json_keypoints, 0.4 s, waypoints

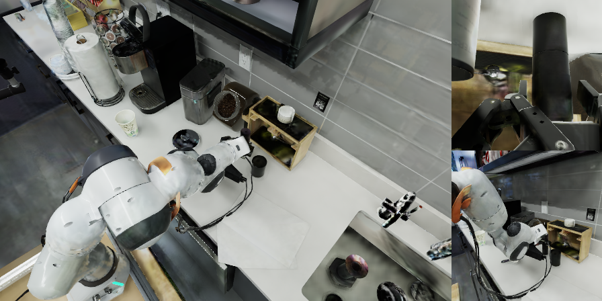R 686 37 89, 76 28 -58, -35 94 -1, 58. Camera 201 -421 956, 37 45 -81, 77 -64 0
{"arm": {"points": [594.4, 3.8, 158.9, 699.6, 0.3, 89.2, 672.6, 73.7, 88.6]}}

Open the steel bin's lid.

{"arm": {"points": [594.5, 2.7, 155.2, 704.4, -14.5, 85.0, 667.3, 86.5, 84.7]}}
